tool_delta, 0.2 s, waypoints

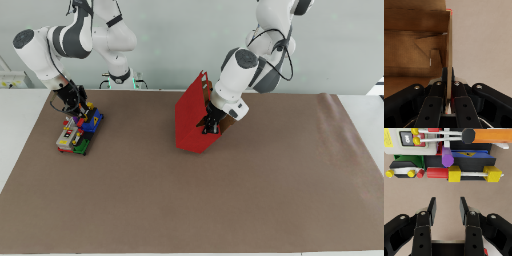R -414 730 615, 18 98 2, 12 -4 99, 39. L 80 708 517, -26 97 -4, 11 -1 -99, 4. Camera 891, 3 80 60, 100 -4 0

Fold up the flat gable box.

R528500490502505500499 L493506490498513499496
